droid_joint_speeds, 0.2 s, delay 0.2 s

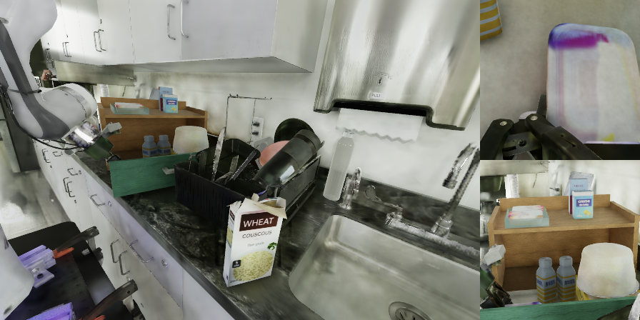R joints 6 1 38 -155 -79 141 -56, 364 211 38, 59 -30 -75, -25 -95 18, 82. Camera 91 -488 352, 75 58 -32, 63 -77 9

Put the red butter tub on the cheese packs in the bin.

[0.23, -0.89, -0.14, -0.12, 1.32, 0.12, -1.28, 0.53]
